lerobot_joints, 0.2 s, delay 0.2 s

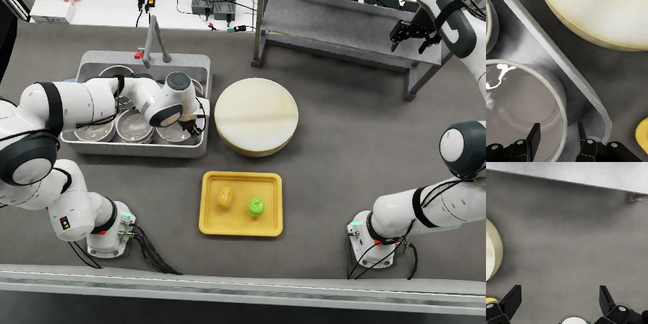R joints 0 -1 -1 -94 0 86 4, 519 -522 438, -11 1 -99, -6 -100 0, 89. L joints -63 -4 21 -144 8 138 -9, 337 228 143, 2 6 -100, -64 -77 -6, 47. Camera -190 7 1220, 35 0 -94, 4 -100 1
{"right_j1.pos": 0.1, "right_j2.pos": -1.2, "right_j3.pos": -0.7, "right_j4.pos": -93.7, "right_j5.pos": -0.2, "right_j6.pos": 86.2, "right_j7.pos": 4.2, "right_grip.pos": 100, "left_j1.pos": -63.2, "left_j2.pos": -4.2, "left_j3.pos": 20.6, "left_j4.pos": -143.8, "left_j5.pos": 8.1, "left_j6.pos": 137.7, "left_j7.pos": -9.2, "left_grip.pos": 52}

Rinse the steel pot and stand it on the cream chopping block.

{"right_j1.pos": 0.1, "right_j2.pos": -1.2, "right_j3.pos": -0.7, "right_j4.pos": -93.7, "right_j5.pos": -0.2, "right_j6.pos": 86.2, "right_j7.pos": 4.2, "right_grip.pos": 100, "left_j1.pos": -63.1, "left_j2.pos": -2.3, "left_j3.pos": 20.8, "left_j4.pos": -146.5, "left_j5.pos": 7.6, "left_j6.pos": 143.9, "left_j7.pos": -8.5, "left_grip.pos": 52}
